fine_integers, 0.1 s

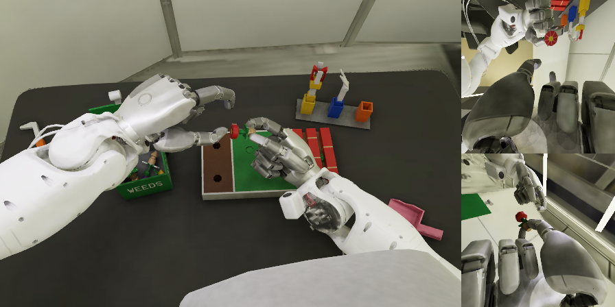R 496 20 209, 6 82 57, -82 -29 50, 13, tips -46 -80 194, -43 -99 194, -28 -73 100, -8 -77 94, 10 -85 84. L 487 70 279, 20 -80 -57, 74 -26 62, 30, tips -50 73 195, -48 112 193, -28 77 99, -7 79 94, 11 86 83. Camera 174 71 766, 45 -2 -89, -4 -100 0
49574,1951,20875,-4706,10552,19568,1289,-4568,-7995,19387,-4295,-9902,19365,-2830,-7334,9966,-828,-7716,9404,1023,-8452,8391,48675,6959,27893,19469,10075,-2615,3036,-5036,7280,19466,-4825,11162,19263,-2819,7667,9919,-748,7920,9390,1111,8550,8342

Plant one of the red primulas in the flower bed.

49559,1989,20890,-4731,10562,19549,0,-4569,-7993,19388,-4295,-9902,19365,-2830,-7334,9966,-828,-7716,9404,1018,-8459,8385,48585,6976,27661,19242,10261,-2898,3317,-5031,7303,19461,-4812,11127,19252,-2819,7667,9920,-748,7920,9391,1111,8551,8342
